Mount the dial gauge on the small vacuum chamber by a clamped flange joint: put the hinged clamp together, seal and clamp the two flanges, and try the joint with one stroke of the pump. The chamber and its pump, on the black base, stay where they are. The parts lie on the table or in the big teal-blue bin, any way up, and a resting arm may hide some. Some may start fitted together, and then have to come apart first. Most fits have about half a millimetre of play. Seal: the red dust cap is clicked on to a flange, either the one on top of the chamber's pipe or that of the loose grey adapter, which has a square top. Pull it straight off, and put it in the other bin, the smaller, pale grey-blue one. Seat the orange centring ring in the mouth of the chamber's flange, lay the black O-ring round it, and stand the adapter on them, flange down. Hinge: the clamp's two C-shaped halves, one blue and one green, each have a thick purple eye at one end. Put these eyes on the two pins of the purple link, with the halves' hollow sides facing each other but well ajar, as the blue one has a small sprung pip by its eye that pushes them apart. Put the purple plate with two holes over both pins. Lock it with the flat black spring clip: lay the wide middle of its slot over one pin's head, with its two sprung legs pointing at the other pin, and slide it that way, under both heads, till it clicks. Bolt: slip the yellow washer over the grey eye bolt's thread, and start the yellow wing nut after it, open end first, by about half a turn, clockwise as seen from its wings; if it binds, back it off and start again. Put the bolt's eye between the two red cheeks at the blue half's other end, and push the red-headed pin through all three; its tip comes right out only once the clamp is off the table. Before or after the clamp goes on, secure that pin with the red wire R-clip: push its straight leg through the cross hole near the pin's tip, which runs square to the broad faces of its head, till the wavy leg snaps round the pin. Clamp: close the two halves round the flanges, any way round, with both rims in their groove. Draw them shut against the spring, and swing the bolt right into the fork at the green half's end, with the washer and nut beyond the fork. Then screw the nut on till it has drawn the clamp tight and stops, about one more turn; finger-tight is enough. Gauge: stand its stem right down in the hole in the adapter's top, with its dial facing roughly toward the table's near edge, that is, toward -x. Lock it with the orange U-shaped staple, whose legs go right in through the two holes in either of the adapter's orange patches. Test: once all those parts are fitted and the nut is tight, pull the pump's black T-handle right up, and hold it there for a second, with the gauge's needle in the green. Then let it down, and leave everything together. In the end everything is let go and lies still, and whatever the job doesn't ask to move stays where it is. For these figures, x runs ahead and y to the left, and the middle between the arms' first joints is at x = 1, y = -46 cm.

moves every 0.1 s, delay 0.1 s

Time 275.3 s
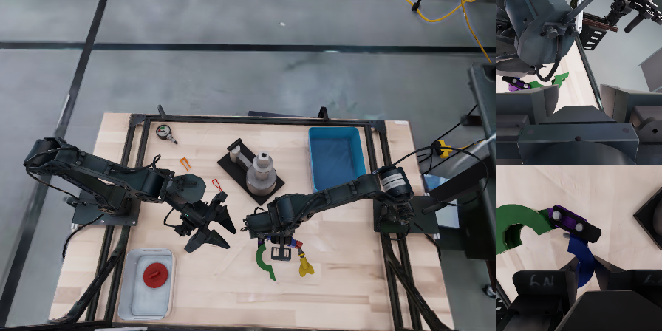C565 R527739304501600500510500600019 L491698292574545449469456416046

R502495499500506500490 L505508507496500497500
R502496499500505500490 L505508507496500497500
R503495499500506500490 L506509508495500496500
R503494499499507500490 L507510509494500496500
R503494499499507500490 L506509508494500496500
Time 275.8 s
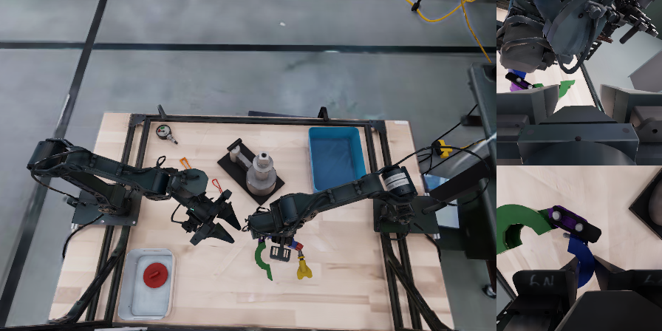C565 R528736303501600500520500598019 L495703296576535446466450420046

R502494499500507500490 L506509508494500496500
R502495499500505500490 L505508507495500497500
R502494500500505500490 L505507507495500497500
R502494499500506500490 L505509508495500496500
R502494499500507500490 L506509509494501496500
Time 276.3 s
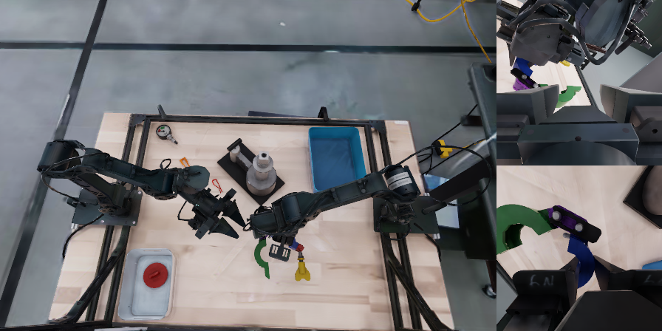C565 R529734303501600500530500595019 L497707299579525443464445425046

R502493499499507500490 L506510509494501496500
R503494499500507500490 L506510509494500496500
R502495499500506501490 L505508507495500496500
R502495499500505500490 L505507507495500496500
R502495500500506500490 L505508508495500497500
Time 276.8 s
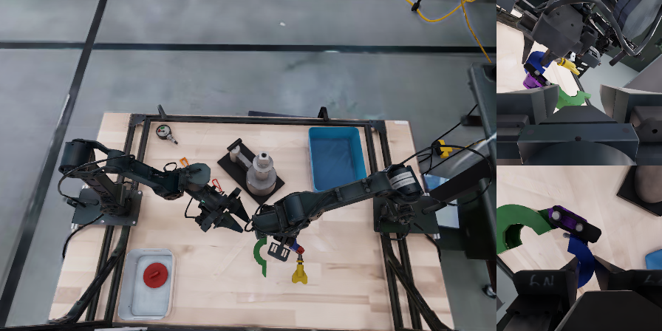C565 R530731302500600500540500592019 L500711303580515441460440430046

R502494499500507500490 L506510510494500497500
R502494499500507500490 L506509509494500496500
R503494499500506500490 L505508508495500496500
R503495500499506500490 L505507507496500496500
R503493499499508500490 L503505504486500506500
